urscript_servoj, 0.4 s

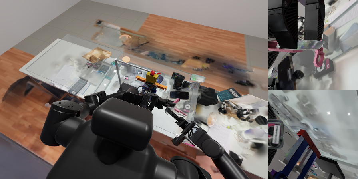R joints 29 -77 1 -125 69 -14 0, 378 -178 116, 56 68 -48, -14 65 75, 49. L joints -34 17 -52 -109 -97 -38 -37, 427 -187 148, 48 -73 -49, 54 69 -49, 20. Camera 22 -66 894, 46 21 -86, 41 -91 0
servoj([0.5107, -1.3413, 0.0209, -2.1852, 1.2116, -0.2419, -0.0079]) # right
rq_move(134) # right
servoj([-0.5978, 0.3041, -0.9142, -1.8988, -1.6898, -0.6609, -0.6480]) # left
rq_move(206) # left

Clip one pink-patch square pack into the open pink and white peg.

servoj([0.5100, -1.3400, 0.0213, -2.1852, 1.2116, -0.2420, -0.0079]) # right
rq_move(161) # right
servoj([-0.5978, 0.3041, -0.9147, -1.9001, -1.6900, -0.6609, -0.6504]) # left
rq_move(173) # left
